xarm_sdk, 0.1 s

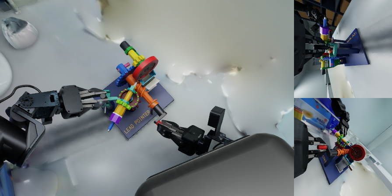R 239 -42 149, 72 61 -33, 25 -68 -69, 16. L 383 103 200, -6 -86 -51, 100 -7 1, 17. Camera 164 42 907, 23 -9 -97, -36 -93 0
right.set_servo_cartesian([239.1, -42.2, 148.7, -115.8, -40.0, -32.7])
right.set_gripper_position(125)
left.set_servo_cartesian([383.4, 103.3, 199.9, 179.2, 59.5, 85.2])
left.set_gripper_position(136)

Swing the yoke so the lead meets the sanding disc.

right.set_servo_cartesian([239.1, -42.9, 137.9, -116.0, -39.9, -32.4])
right.set_gripper_position(0)
left.set_servo_cartesian([383.5, 103.5, 199.7, 179.3, 59.4, 85.2])
left.set_gripper_position(0)
